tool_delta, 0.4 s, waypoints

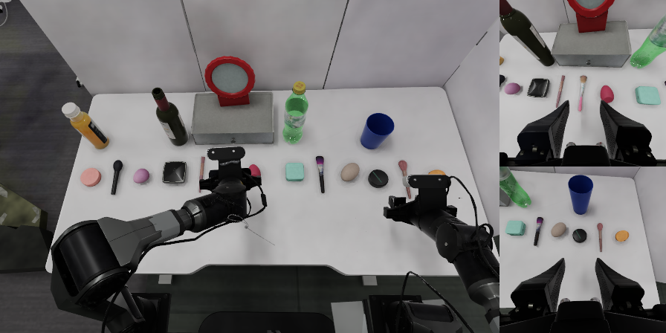R 333 713 243, 0 79 61, 100 1 -1, 52. L -85 733 329, -11 79 61, 99 9 7, 53. Camera 854, -4 90 43, 100 5 0

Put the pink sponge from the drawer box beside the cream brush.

R500500500500500500501 L447406441474499520499
